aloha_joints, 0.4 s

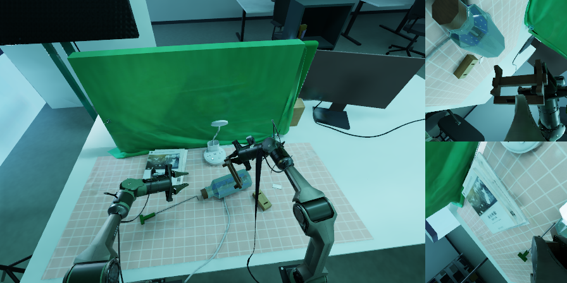R joints 11 111 -101 44 61 44, 452 -77 224, 30 66 -69, -62 -41 -67, 12. L joints -3 84 -61 -69 59 -29, 347 127 246, 38 -81 -45, 72 -6 70, 39. Camera -42 31 916, 66 -4 -75, -8 -100 -2
[-0.050, 1.458, -1.067, -1.212, 1.028, -0.509, 0.39, 0.185, 1.932, -1.757, 0.762, 1.066, 0.767, 0.12]

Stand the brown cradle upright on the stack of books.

[-0.050, 1.458, -1.067, -1.212, 1.028, -0.509, 0.38, 0.250, 1.949, -1.737, 1.061, 0.983, 0.764, 0.00]
